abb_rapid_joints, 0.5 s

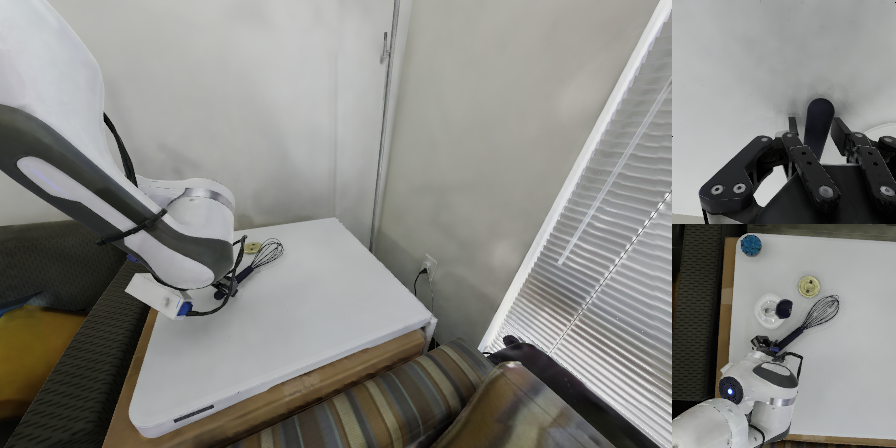R joints 15 56 -10 -92 -121 192 127, 637 159 17, 42 11 -90, -14 99 5, 39. Camera 405 -299 440, 76 46 -45, 54 -84 5
MoveAbsJ [14.8,56.1,-10.3,-91.6,-121.3,191.8,126.5], vmax, fine, tool0;
g_MoveTo 39.4;

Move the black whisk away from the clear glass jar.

MoveAbsJ [14.7,55.7,-9.9,-91.8,-121.4,191.4,126.5], vmax, fine, tool0;
g_MoveTo 39.5;
